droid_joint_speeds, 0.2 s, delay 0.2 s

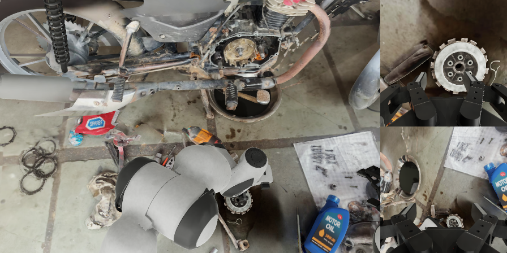R joints -7 -61 -47 -161 -17 133 -13, 291 -461 439, 56 10 -82, -74 -39 -55, 85. L joints -26 37 -17 -122 23 156 -15, 396 -177 80, -1 -1 -100, -100 0 1, 58. Camera 79 53 1233, 46 -3 -89, -3 -100 2

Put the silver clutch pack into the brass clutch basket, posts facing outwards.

[0.01, 0.00, -0.01, 0.00, -0.01, 0.00, 0.00, 0.00, 0.02, -0.01, -0.02, 0.00, 0.01, -0.01, -0.01, 0.32]
